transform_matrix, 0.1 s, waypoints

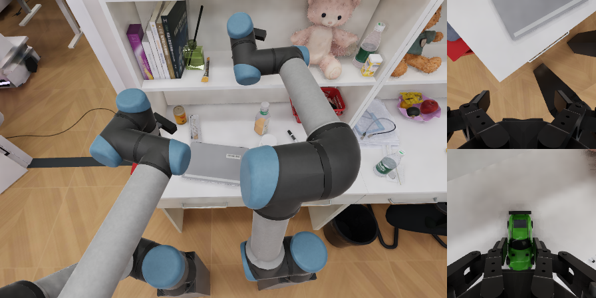R 678 -139 384, 43 -25 -86, -51 -86 0, 34. L 321 237 301, -3 3 -100, -66 -75 0, 85. Camera -105 31 993, 55 -3 -84, -9 -100 -2
right matrix: 0.746 -0.505 0.434 0.678 -0.436 -0.863 -0.254 -0.139 0.503 0.000 -0.864 0.384; gripper: 0.034
left matrix: 0.747 -0.664 -0.027 0.321 -0.664 -0.747 0.026 0.237 -0.038 -0.001 -0.999 0.301; gripper: 0.085

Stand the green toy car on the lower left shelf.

right matrix: 0.747 -0.505 0.433 0.681 -0.436 -0.863 -0.255 -0.138 0.502 0.002 -0.865 0.371; gripper: 0.000
left matrix: 0.755 -0.656 -0.023 0.321 -0.655 -0.755 0.028 0.237 -0.035 -0.006 -0.999 0.300
